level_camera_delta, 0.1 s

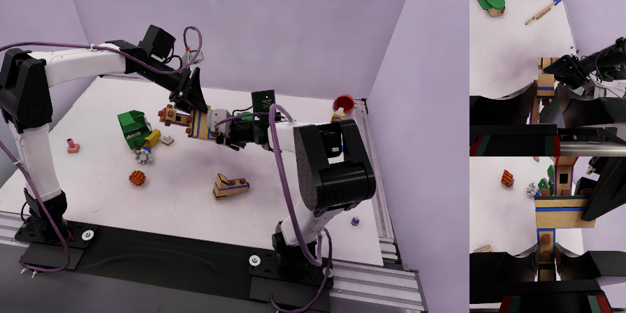R -44 578 656, -84 37 39, 9 -61 79, 31. L -93 517 700, 83 56 2, 47 -68 -57, 52. Camera 727, 0 71 70, 100 0 0

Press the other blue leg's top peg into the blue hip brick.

R500500500500500500489 L500499500500500500468
